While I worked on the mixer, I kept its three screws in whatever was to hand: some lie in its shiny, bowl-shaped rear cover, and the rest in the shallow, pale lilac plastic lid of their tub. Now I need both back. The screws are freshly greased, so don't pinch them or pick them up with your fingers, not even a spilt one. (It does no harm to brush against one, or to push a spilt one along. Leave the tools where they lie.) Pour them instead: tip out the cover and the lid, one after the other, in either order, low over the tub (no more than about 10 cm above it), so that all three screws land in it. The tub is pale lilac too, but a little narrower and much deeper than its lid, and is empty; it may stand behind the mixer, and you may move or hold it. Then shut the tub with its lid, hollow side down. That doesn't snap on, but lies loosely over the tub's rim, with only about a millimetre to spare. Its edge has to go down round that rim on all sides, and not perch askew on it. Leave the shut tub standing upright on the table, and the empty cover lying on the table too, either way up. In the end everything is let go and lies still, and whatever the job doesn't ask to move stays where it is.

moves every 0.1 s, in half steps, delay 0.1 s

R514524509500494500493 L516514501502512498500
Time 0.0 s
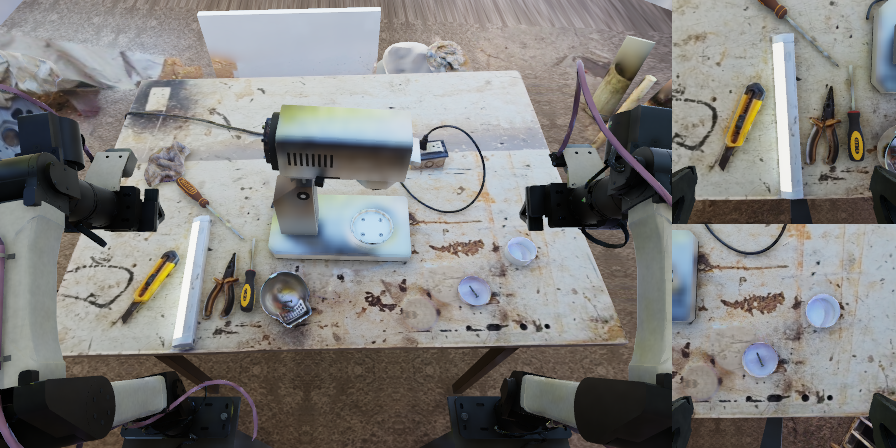C557 R585641343498589545600502501090 L409641346500590544600501499090

R529550518498488502493 L534526502504526496500
R529554520498486502495 L536526502506528494500
R530558528500482502492 L546518505512536495492
R528558536504478502492 L550514507518540493492
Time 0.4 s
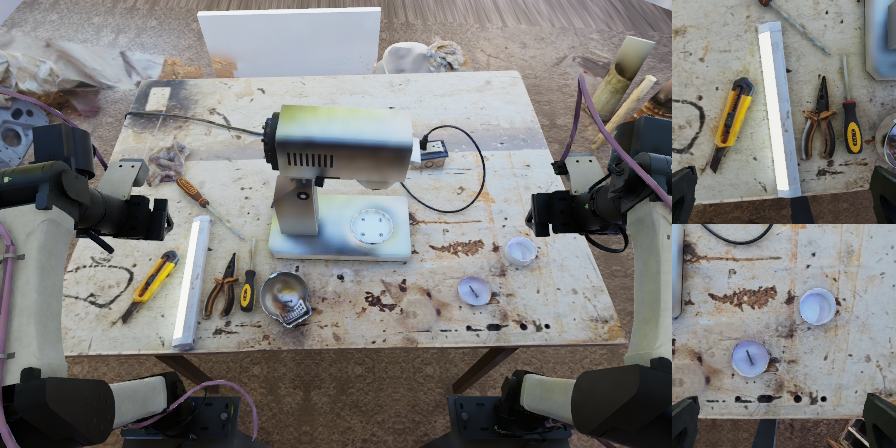C557 R590648344497591542600502503082 L411647346505591541600499491089

R524550531504480504495 L548512507516536493500
R528556532504478504492 L550514509516538493500
R528558534504476504492 L553516511518542493500
R524552529504478504495 L548514509516538493500
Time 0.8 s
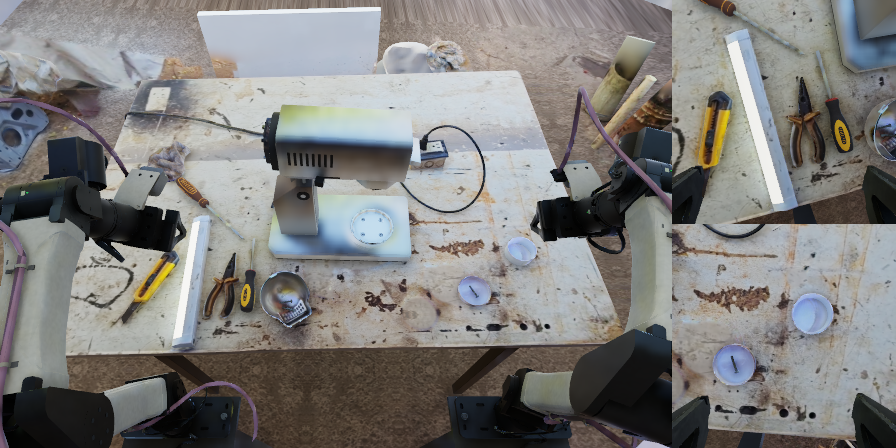C557 R595657348493591541599503510071 L418652346515589543597496474083

R524558531502478504492 L550514507516540493492
R526562532504476504492 L551514511519542491492
R522554527504480504500 L550512509516538493500
R527560526502480506492 L552514507517540491500
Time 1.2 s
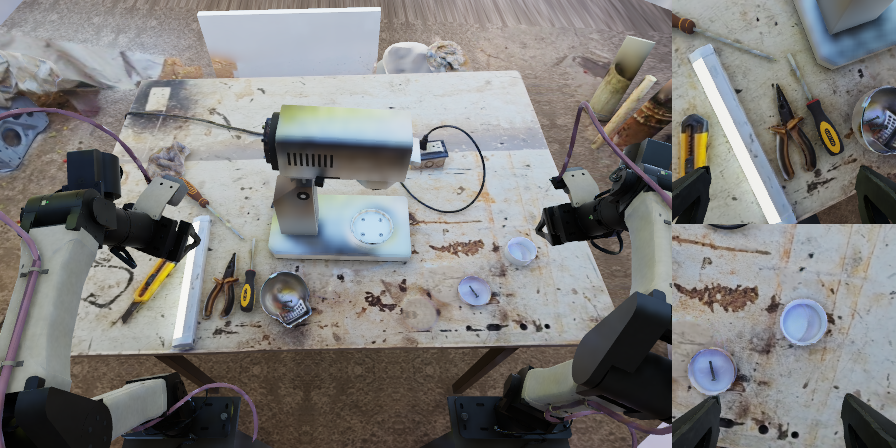C557 R600667352489591540598503518061 L424657346525587542590494458075

R528562530504478506492 L556514509519542491500
R525554525504480506495 L550512507517538491500
R525562525502480506492 L552514505517540491493
R525564525502478506492 L554516507517542489493
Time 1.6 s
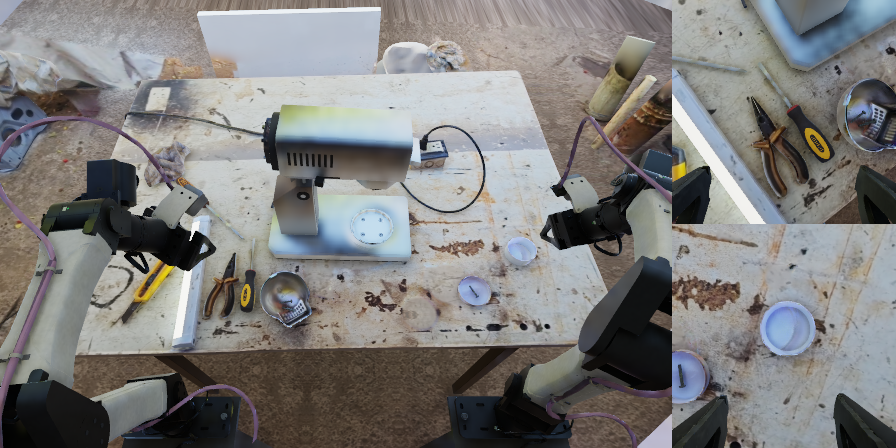C557 R606676355486591538597504526052 L430662346535585540581493442074

R521556523502480506500 L550516505515538491500
R525560523502480506492 L554522505515540489495
R528558528502478506492 L558526507515544489500
R521542523504482506495 L550520505513538489500
